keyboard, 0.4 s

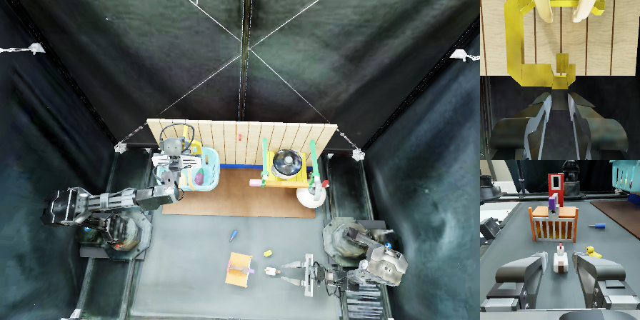R 201 1162 79, -98 17 13, 13 0 99, 33. L -177 817 468, 2 26 97, -100 0 2, 18. Camera 1228, 2 90 44, 100 -2 0

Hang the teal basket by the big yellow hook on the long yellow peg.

L> f9 x18
